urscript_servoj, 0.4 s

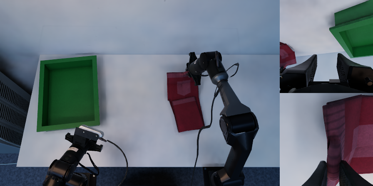R joints 9 116 -101 6 61 89, 464 -192 136, 25 14 -96, -95 -14 -27, 12. L joints -20 31 -20 -1 35 1, 184 229 177, 67 -24 -70, 35 94 0, 33. Camera 7 42 1063, 36 -1 -93, -2 -100 0
servoj([0.1652, 2.0275, -1.7560, 0.0984, 1.0699, 1.5541]) # right
rq_move(225) # right
servoj([-0.3442, 0.5362, -0.3459, -0.0242, 0.6180, 0.0215]) # left
rq_move(170) # left

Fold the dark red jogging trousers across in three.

servoj([0.1789, 1.5208, -1.1072, 0.1095, 0.6349, 1.5197]) # right
rq_move(255) # right
rq_move(168) # left
